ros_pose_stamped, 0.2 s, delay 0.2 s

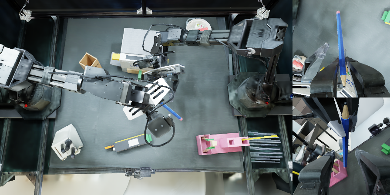R -66 -74 216, -99 -3 -12, 5 76 -65, 35. L -76 -45 250, 9 -42 -90, -51 76 -40, 10. Camera -236 -4 906, 25 0 -97, -1 -100 0
right_pose: {position: {x: -0.0664, y: -0.0739, z: 0.2163}, orientation: {x: -0.248, y: -0.705, z: 0.242, w: 0.619}}
right_gripper: {position: 0.0352}
left_pose: {position: {x: -0.0764, y: -0.0450, z: 0.2499}, orientation: {x: 0.271, y: -0.938, z: 0.218, w: 0.014}}
left_gripper: {position: 0.0097}

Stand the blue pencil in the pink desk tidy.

right_pose: {position: {x: -0.0796, y: -0.0752, z: 0.2117}, orientation: {x: -0.248, y: -0.703, z: 0.241, w: 0.621}}
right_gripper: {position: 0.0345}
left_gripper: {position: 0.0000}
